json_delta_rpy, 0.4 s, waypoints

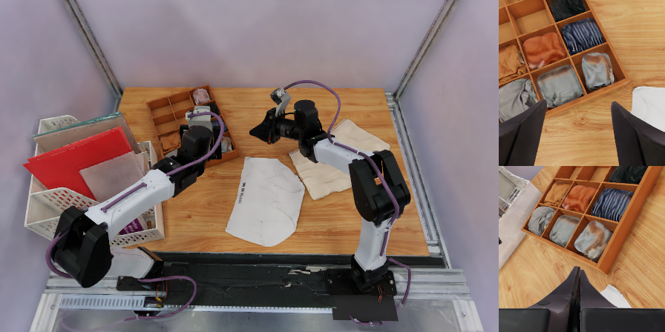R 428 12 165, 43 87 -23, 73 -49 -48, 0. L 366 157 191, 90 -1 -43, -2 -100 -1, 60. Camera -173 6 958, 51 2 -86, 2 -100 -1

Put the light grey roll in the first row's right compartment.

{"right": {"position": {"x": -0.6, "y": -8.0, "z": -0.6}, "rotation": {"roll": 0.5, "pitch": -1.2, "yaw": -1.6}}, "left": {"position": {"x": -0.6, "y": -0.4, "z": -0.8}, "rotation": {"roll": -0.2, "pitch": 0.9, "yaw": 0.0}, "grip": 0.70}}
